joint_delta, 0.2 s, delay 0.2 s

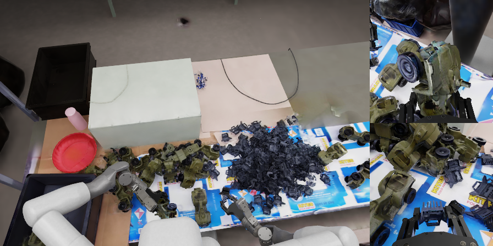R joints 48 79 -128 -110 47 -39 -25, 279 -236 101, 75 50 -43, 55 -83 -1, 43. L joints -101 46 132 -103 -33 -27 -49, 264 80 186, -41 -56 -72, -63 74 -22, 62. Camera 45 -25 1352, 49 -3 -87, -8 -100 -1

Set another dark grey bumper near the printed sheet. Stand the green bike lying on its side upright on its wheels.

R312311556729310288284497 L530518475496243839438459
